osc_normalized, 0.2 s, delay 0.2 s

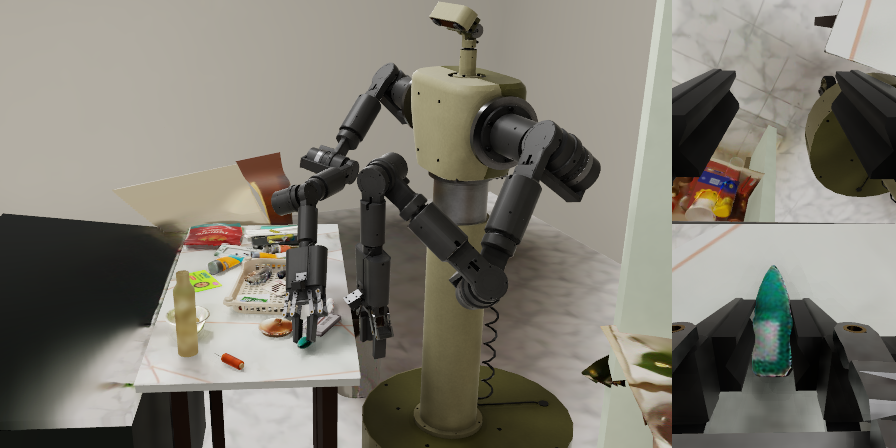R 482 204 30, 25 63 -74, 76 -60 -26, 20. L 407 407 98, -3 -3 -100, -1 -100 4, 53. Camera 952 1674 853, -33 -88 -34, -94 35 0

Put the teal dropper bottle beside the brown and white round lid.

[0.003, 0.005, 0.009, 0.000, 0.000, 0.000, 0.62, 0.000, 0.000, 0.000, 0.000, 0.000, 0.000, -0.40]
